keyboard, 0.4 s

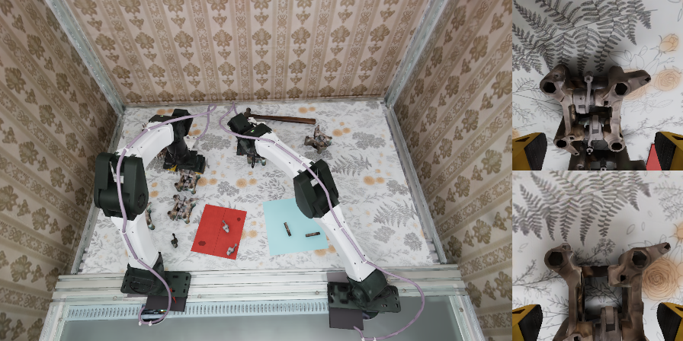R -20 891 634, 7 87 49, 99 -1 -12, 77. L -260 861 532, 0 100 3, 99 1 -13, 73. Camera 946, -2 85 52, 100 3 0

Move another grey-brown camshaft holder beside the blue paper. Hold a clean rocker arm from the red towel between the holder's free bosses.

R> f2 w1 L> d48 f19 s91 q21
